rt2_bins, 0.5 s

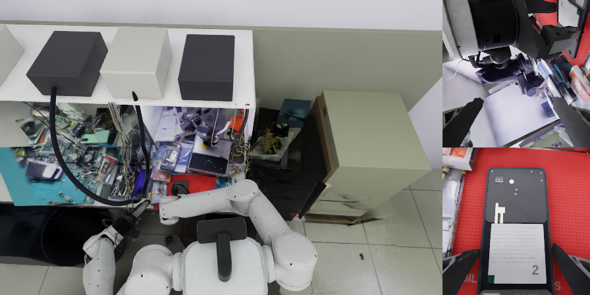R 376 186 16, 47 -3 -88, -5 -100 0, 82. L 325 308 150, 72 -70 0, 33 34 -88, 82. Camera -96 8 1237, 53 -4 -85, -8 -100 -1

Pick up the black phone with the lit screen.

0 128 128 127 128 128 128 0 128 128 128 128 128 128 0
